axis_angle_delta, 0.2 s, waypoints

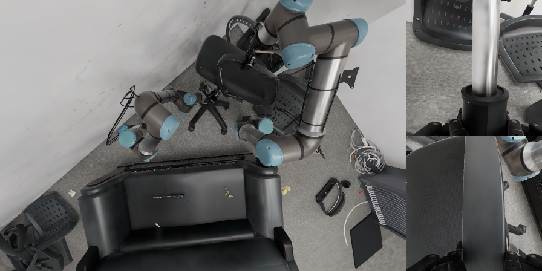R 326 -242 821, -17 15 -97, -89 40 22, 47. L 270 -164 315, 16 -66 -73, -82 -50 28, 48. Camera 87 3 1529, -11 -4 -99, -8 -100 5

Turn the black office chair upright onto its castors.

right position: -1.5 1.5 0.1; rotation: -0.65 -0.74 0.18 5.1; gripper: 0.8
left position: 2.0 -1.4 -0.2; rotation: -0.61 -0.77 0.16 5.5; gripper: 0.8
